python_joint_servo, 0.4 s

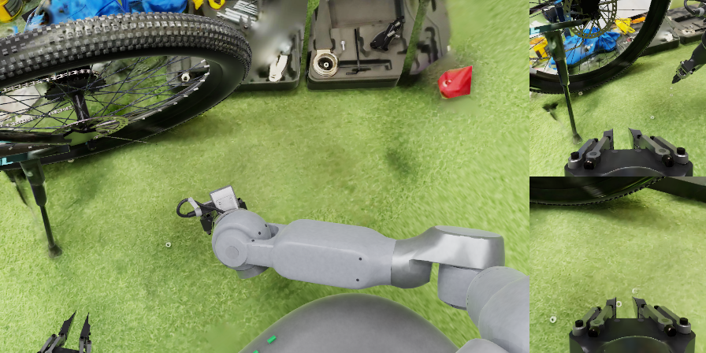R joints -43 74 -19 75 75 -23 57, 481 -98 68, 46 -8 -88, -22 -98 -3, 22. L joints 78 -37 -14 -102 -22 11 20, 422 219 228, 60 -50 -62, -71 -69 -14, 20. Camera 159 18 1390, 23 -17 -96, -60 -80 0
right.servo_j([-0.753, 1.300, -0.332, 1.317, 1.301, -0.393, 0.997])
right.gripper.move(0.022)
left.servo_j([1.356, -0.645, -0.241, -1.776, -0.382, 0.191, 0.344])
left.gripper.move(0.020)

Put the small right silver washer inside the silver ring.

right.servo_j([-0.707, 1.320, -0.407, 1.214, 1.306, -0.383, 0.943])
left.gripper.move(0.022)
